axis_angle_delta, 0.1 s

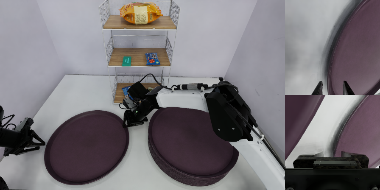R 338 76 23, 2 54 -84, -52 73 45, 37. L 211 416 50, 27 -42 -86, 34 -80 50, 28. Camera -84 5 589, 75 0 -66, 1 -100 1

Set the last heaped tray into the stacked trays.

right position: 0.9 0.8 0.3; rotation: 0.58 0.32 -0.75 6.0; gripper: 3.8
left position: -3.1 -1.7 -1.5; rotation: -0.50 0.86 0.07 8.8; gripper: 2.8
